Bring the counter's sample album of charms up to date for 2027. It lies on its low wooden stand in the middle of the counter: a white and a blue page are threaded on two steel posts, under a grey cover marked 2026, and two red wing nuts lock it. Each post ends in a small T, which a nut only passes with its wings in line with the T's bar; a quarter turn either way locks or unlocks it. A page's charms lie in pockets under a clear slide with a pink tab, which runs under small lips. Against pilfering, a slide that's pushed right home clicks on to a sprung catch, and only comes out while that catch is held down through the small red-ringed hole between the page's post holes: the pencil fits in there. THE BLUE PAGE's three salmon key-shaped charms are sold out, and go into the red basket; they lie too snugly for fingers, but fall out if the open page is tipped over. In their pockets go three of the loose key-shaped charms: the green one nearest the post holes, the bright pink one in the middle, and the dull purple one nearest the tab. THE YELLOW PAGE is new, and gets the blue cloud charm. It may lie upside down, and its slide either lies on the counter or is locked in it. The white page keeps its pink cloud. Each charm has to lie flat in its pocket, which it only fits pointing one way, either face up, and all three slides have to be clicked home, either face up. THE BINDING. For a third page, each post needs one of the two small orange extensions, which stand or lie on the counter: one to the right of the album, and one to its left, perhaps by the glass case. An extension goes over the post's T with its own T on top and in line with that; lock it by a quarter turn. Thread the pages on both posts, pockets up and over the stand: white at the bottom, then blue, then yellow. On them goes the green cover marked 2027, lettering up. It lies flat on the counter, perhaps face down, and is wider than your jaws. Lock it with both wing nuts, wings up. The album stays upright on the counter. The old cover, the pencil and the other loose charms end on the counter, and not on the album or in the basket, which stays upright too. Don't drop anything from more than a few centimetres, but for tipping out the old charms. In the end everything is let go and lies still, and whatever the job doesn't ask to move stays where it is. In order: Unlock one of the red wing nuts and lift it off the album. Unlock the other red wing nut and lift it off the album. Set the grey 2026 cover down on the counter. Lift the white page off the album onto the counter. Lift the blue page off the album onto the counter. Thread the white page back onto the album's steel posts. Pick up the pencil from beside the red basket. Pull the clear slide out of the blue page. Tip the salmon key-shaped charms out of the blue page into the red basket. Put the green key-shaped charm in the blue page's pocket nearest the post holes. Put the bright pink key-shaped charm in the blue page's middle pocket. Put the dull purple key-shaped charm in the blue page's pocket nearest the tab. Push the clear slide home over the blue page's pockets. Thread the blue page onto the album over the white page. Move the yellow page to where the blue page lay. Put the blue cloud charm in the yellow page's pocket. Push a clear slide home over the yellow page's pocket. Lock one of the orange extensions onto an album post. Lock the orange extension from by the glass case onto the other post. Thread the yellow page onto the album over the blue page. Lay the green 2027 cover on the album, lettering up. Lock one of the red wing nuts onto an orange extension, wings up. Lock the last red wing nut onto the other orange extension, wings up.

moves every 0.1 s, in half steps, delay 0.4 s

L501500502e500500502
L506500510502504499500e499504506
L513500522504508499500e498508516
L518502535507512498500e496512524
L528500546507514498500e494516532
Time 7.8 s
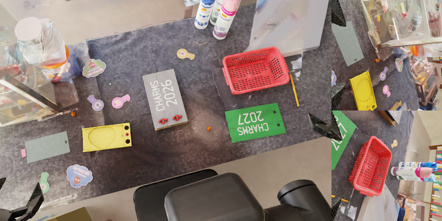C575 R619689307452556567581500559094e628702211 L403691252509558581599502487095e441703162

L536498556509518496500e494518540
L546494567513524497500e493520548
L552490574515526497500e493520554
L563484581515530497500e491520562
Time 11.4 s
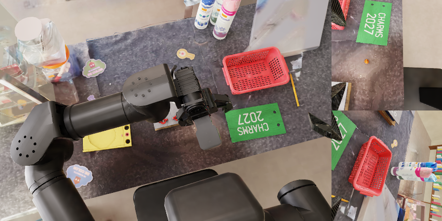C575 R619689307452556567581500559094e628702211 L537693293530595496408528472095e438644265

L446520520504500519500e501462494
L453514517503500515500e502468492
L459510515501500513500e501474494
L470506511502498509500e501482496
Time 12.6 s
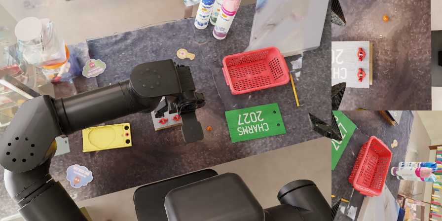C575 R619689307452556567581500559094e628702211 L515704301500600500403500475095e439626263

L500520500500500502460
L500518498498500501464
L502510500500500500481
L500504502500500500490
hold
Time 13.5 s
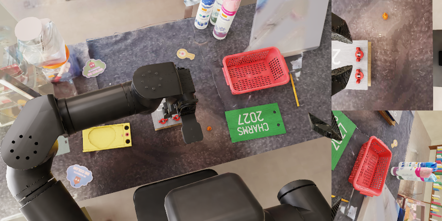C575 R619689307452556567581500559094e628702211 L515708301500600500403500475042e439628264

hold
L500518500
L502536499
L502540499
L500536498
L500528498
L500522498
L502512499
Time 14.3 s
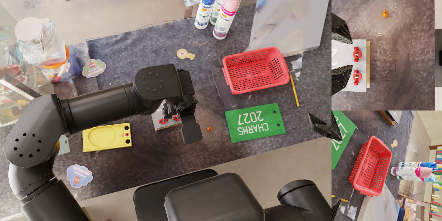C575 R619689307452556567581500559094e628702211 L515712301500600500403500475042e439629264

L502506499
hold
hold
L502500500500502500481
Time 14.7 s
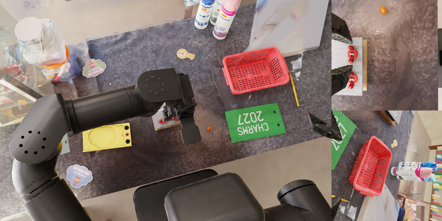C575 R619689307452556567581500559094e628702211 L515718301500600500403500475042e440632265

L500500500500502500481
L500500502500500500486
L500500502500500500490
L498500501500500500490
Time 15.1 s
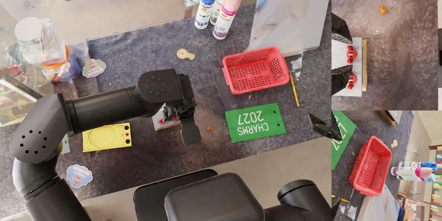C575 R619689307452556567581500559094e628702211 L515718301500600500403500475040e440632265

L498500501500500500490
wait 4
L500500502500514500490
L500498502500528500490
L500498502500536500490
L501498502500538498490
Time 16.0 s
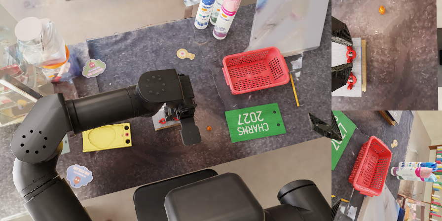C575 R619689307452556567581500559094e628702211 L515718301500600499403500476033e440632265

L503498503500538498490
L503498503500538500490
L503498503500538500490
L503498503500540498490
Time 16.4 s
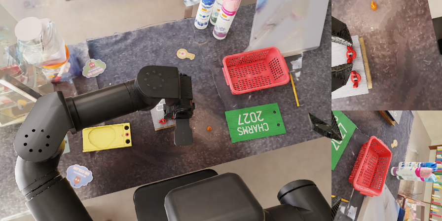C575 R619689307452556567581500559094e628702211 L514718301499600499400499498033e441632266

L506498501500540498490
L506498501500538498490
L506498501500538498490e522522511
L504498501500540500490e524526512
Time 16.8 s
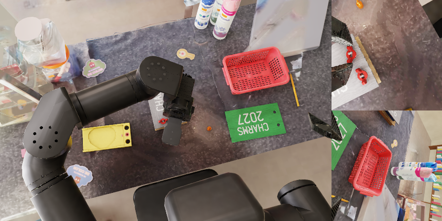C575 R619689307452556567581500559094e628702211 L514718301499600499404499527033e445634268

L506498499500540500490
L506498499500540498490
L504498499499540498490
L504498499498538500490
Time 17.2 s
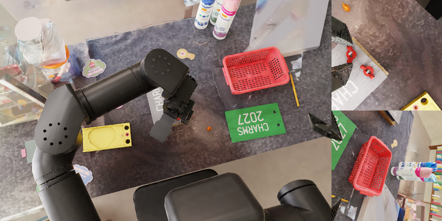C575 R619689307452556567581500559094e628702211 L514718301499600500416500554033e450636270

L504500499500538500490
L506498499500540498490
L504496501502546500490e512426493
L502496500501550502490e504442491
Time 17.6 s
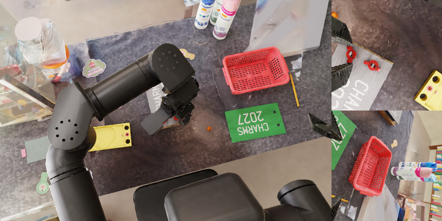C575 R619689307452556567581500559094e628702211 L514718301499600500436499577033e455639272

L502496500501548502490e498458491
L502496499500544500490e494464490
L502496499500526500490
L500498498502510500490
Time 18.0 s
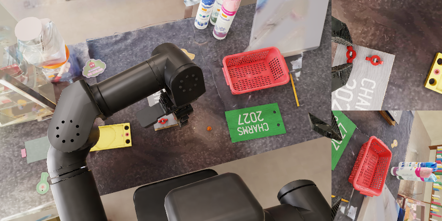C575 R619689307452556567581500559094e628702211 L514718301500600500455500589033e458634272

hold
hold
hold
hold
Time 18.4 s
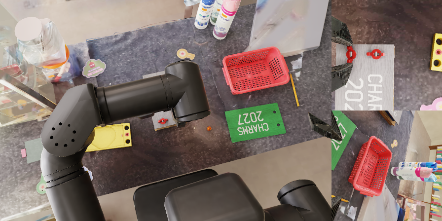C575 R619689307452556567581500559094e628702211 L514718301500600500475500597033e457628271

L500498498
L499500496
hold
Le503482497
Le505482497
hold
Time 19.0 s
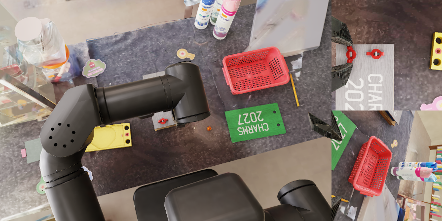C575 R619689307452556567581500559094e628702211 L514718301500600500476500597033e457627270

hold
hold
hold
hold
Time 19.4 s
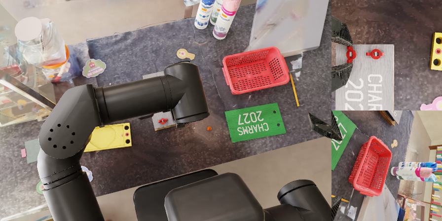C575 R619689307452556567581500559094e628702211 L514718301500600500476500597033e457625270

L500500500
L500498502
L500496502e508468492
L499494504e511458490
L494488507
L497484505
L501482506
L502480507e509464488
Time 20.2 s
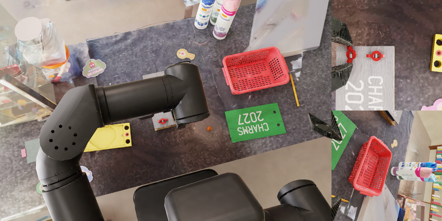C575 R619689307452556567581500559094e628702211 L515718300500600499476501597033e458623269

L504484507e509466488
L502488509
L503492505
L504492507
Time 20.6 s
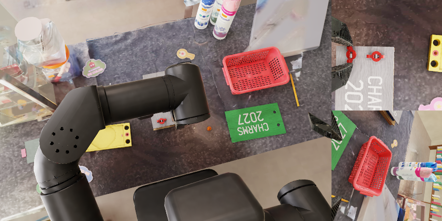C575 R619689307452556567581500559094e628702211 L514717300499600499476501597033e458619268

L504492507
L504492507
L504492507
L504492507
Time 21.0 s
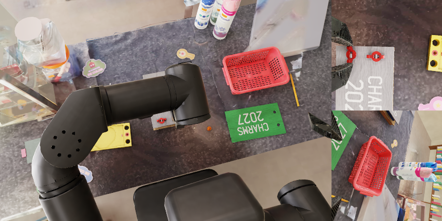C575 R619689307452556567581500559094e628702211 L514716300499600499476501597033e459616267

L504492507
L505492505
L503494505
L503496503
L503498503
L501498502
L501498502
L501498502
L501498502
L501498502
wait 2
L501502502
L502508500
L502512500
L500512502
L498512501e506496499
L496514501e506494499
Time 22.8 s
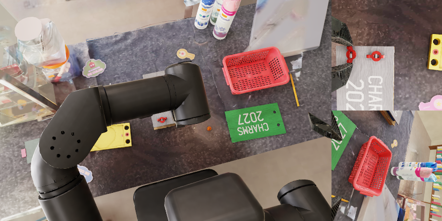C575 R619689307452556567581500559094e628702211 L514715301500600500476500597033e459616267

L491508502
L491504502
L493502502
L493502502
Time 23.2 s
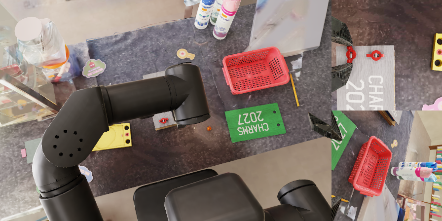C575 R619689307452556567581500559094e628702211 L515717301501600500476501597033e460616267

L493502502
L493502502
L493502502
L494504499
L496504499
L496504499
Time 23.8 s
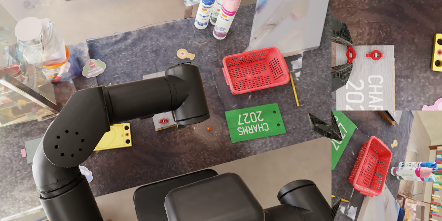C575 R619689307452556567581500559094e628702211 L515718301501600500476500597034e460616267

L496504499
L496504499
L496504499
L498502500
hold
L500498500
L502498500
L502496500
L502494500
L502490500
L500486500
L502484500
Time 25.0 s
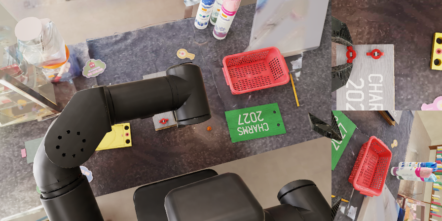C575 R619689307452556567581500559094e628702211 L515717301500600500476500597034e461615267

L505488497
L505494495
L503498495
L504498493
